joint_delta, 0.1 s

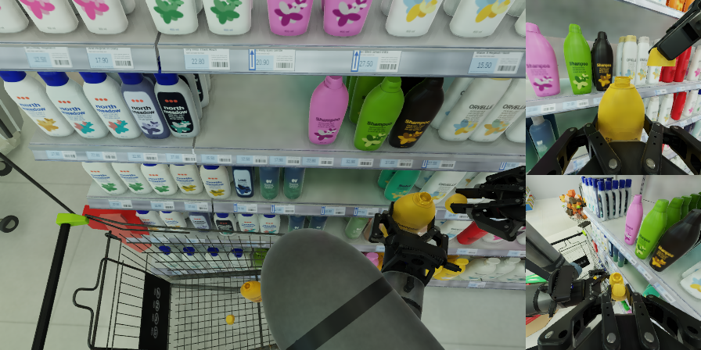R joints -98 -93 -142 -15 131 -62, 411 -324 120, 35 62 -71, 87 -50 0, 32. L joints -144 -159 -96 63 124 -8, 444 -284 4, 93 -33 -16, -33 -94 3, 79. Camera 132 4 656, 51 4 -86, 5 -100 -2

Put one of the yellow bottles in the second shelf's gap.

R558462500582478569469 L500500500499500500460
